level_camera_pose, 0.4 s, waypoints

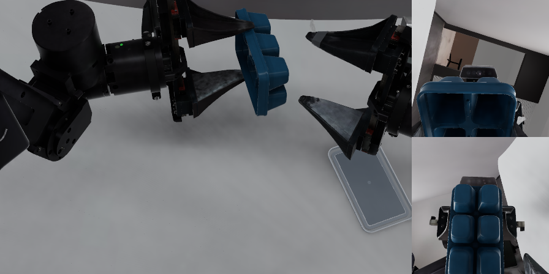R 112 516 301, -86 16 48, 4 97 -26, 87. L 39 534 339, 98 1 18, -4 -96 28, 64. Camera 684, 0 91 41, 100 0 0
R528629325414516548504597474087 L510634335598501518496404528064

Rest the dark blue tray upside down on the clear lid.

R528629325414516549504597475088 L510632335598500517495403526051
